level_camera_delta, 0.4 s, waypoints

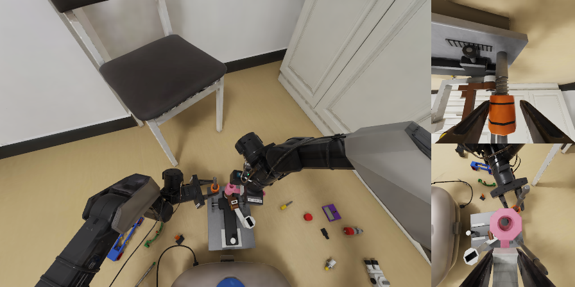R 88 531 137, -21 98 -3, 7 5 100, 30. L -8 658 181, 88 39 29, -31 -1 95, 44. Camera 823, 0 86 51, 100 0 0

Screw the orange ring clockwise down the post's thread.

R500500501500500500484 L502498496501471499499
